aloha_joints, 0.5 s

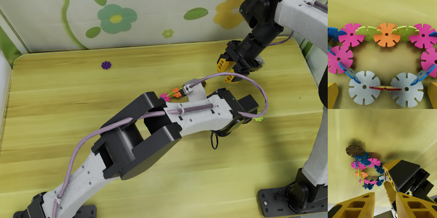R joints 11 118 96 -75 -29 75, 344 -161 110, -21 46 -86, -92 -40 1, 21. L joints -66 139 105 -59 -42 -91, 285 -54 25, 61 30 -73, 42 -91 -3, 93. Camera -54 79 736, 43 -8 -90, -9 -99 4
[-1.152, 2.423, 1.838, -1.025, -0.739, -1.588, 0.99, 0.189, 2.061, 1.672, -1.316, -0.508, 1.314, 0.22]

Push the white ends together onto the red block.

[-1.156, 2.353, 1.931, -1.171, -0.741, -1.593, 1.00, 0.189, 2.061, 1.672, -1.316, -0.508, 1.314, 0.23]
